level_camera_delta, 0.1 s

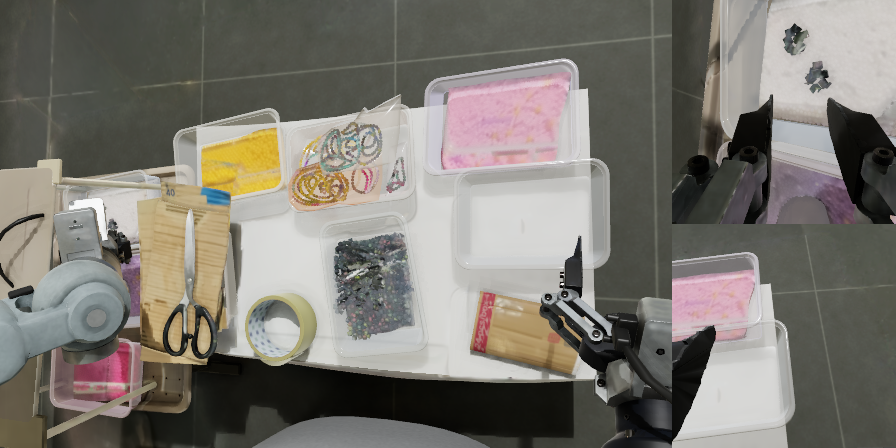R 96 499 5, 8 61 79, 100 0 -9, 92. L -631 663 23, -62 73 27, 78 61 14, 27. Camera 700, -33 94 5, 94 33 0

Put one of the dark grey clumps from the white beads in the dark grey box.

R500500500500500500501 L495509504504495498501
